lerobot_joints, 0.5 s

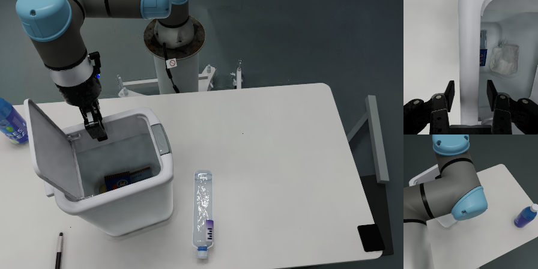R joints 111 -98 -86 -77 94 -110, 591 101 308, 12 11 -99, 74 65 16, 48. Camera 849 441 979, -43 -16 -89, -37 93 1
{"j1.pos": 111.0, "j2.pos": -98.1, "j3.pos": -86.1, "j4.pos": -77.2, "j5.pos": 93.6, "j6.pos": -109.9, "grip.pos": 55}

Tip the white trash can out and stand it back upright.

{"j1.pos": 111.3, "j2.pos": -99.2, "j3.pos": -89.7, "j4.pos": -72.4, "j5.pos": 93.5, "j6.pos": -109.6, "grip.pos": 55}
